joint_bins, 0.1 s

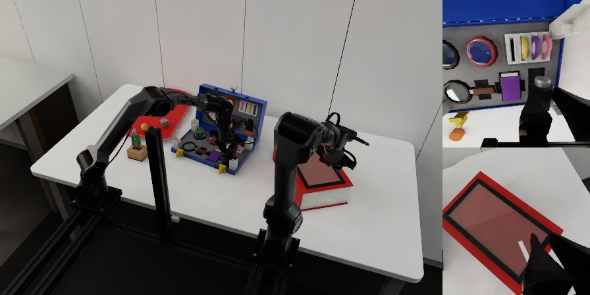R joints -20 81 -41 -2 24 2, 308 -420 152, 47 -18 -87, -37 -93 0, 25. L joints -42 137 -107 -2 57 -28, 370 -35 55, 8 -9 -99, -23 -97 7, 36. Camera -697 -347 991, 74 24 -63, 31 -95 1

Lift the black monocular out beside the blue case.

128 128 128 128 128 128 65 128 115 152 125 119 160 62
